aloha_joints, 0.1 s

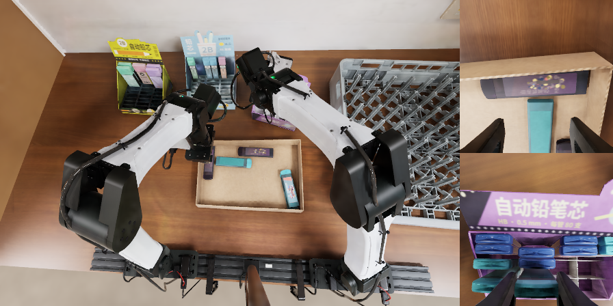R joints 32 121 101 -43 29 42, 473 -51 139, 59 -19 -78, -30 -95 1, 30. L joints -20 103 72 -60 0 -107, 302 146 79, 0 1 -100, 100 -4 0, 44. Camera 40 10 750, 37 9 -93, 5 -100 -7
[-0.351, 1.792, 1.263, -1.048, -0.007, -1.861, 0.47, 0.555, 2.113, 1.757, -0.749, 0.502, 0.727, 0.32]

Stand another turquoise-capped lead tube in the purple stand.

[-0.351, 1.792, 1.263, -1.048, -0.007, -1.861, 0.46, 0.554, 2.134, 1.763, -0.738, 0.513, 0.721, 0.21]
